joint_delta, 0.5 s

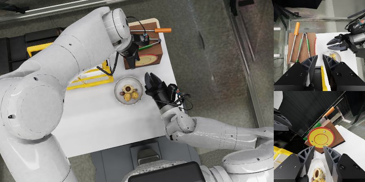R joints -88 -43 25 -116 67 -39 -38, 380 -72 124, 95 21 -25, -2 -72 -69, 27. L joints 144 87 -124 -83 -94 19 -41, 442 -30 238, -1 -30 -95, -100 3 0, 25. Camera 155 31 1025, 19 -4 -98, -21 -98 0

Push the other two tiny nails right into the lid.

R496496494495493503492503 L455463503457516506482505
